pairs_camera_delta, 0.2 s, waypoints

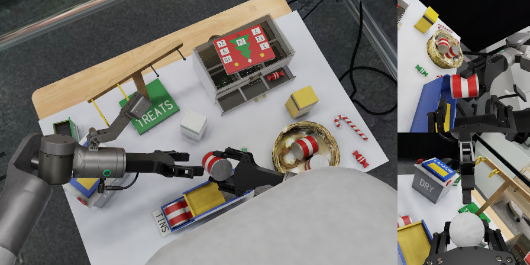R 38 71 814, -91 -23 34, 15 -96 -24, 48. L -16 63 790, 91 5 41, 38 29 -88, 71. Camera 1012, 0 -27 -96

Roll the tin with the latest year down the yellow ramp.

R: position x=-1 y=+0 z=-2 rotation rx=+0.0 ry=-0.3 rz=+0.1 grip=-45 | L: position x=+0 y=+0 z=+0 rotation rx=+0.0 ry=+0.1 rz=+0.0 grip=+1
